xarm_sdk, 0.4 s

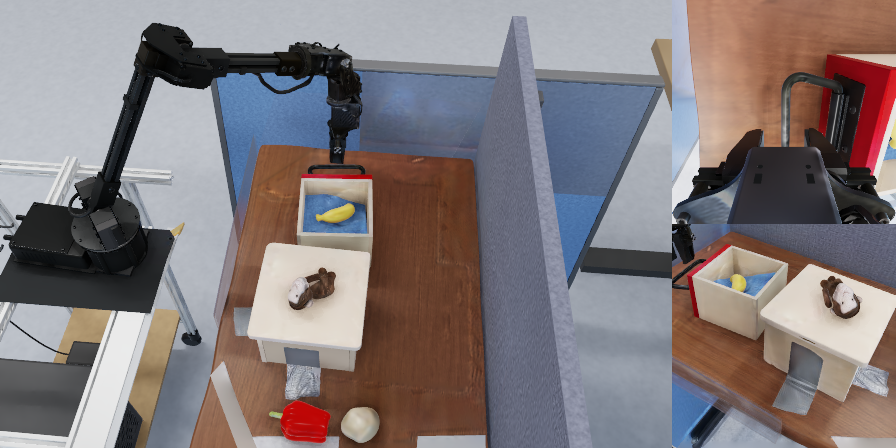R 312 227 73, 3 -26 -97, 16 -95 26, 34. Camera 430 -474 834, -10 58 -81, 99 16 -1
arm.set_servo_cartesian([311.7, 227.0, 72.8, 165.0, 0.6, 9.5])
arm.set_gripper_position(523)

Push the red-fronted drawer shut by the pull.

arm.set_servo_cartesian([314.0, 220.6, 59.0, 164.7, 0.8, 9.0])
arm.set_gripper_position(535)
